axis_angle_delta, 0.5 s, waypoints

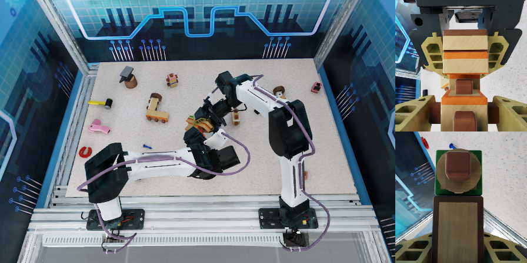R 306 7 145, -36 79 -50, -25 -60 -76, 31. L 257 9 162, 89 16 -43, -26 -60 -76, 53. Camera -165 -2 933, 49 1 -87, -1 -100 -2

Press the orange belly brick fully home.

right rotation: 0.31 -0.29 -0.91 0.5; gripper: 1.8
left position: 0.0 -0.2 -0.1; rotation: -0.14 -0.95 0.29 0.7; gripper: 4.0
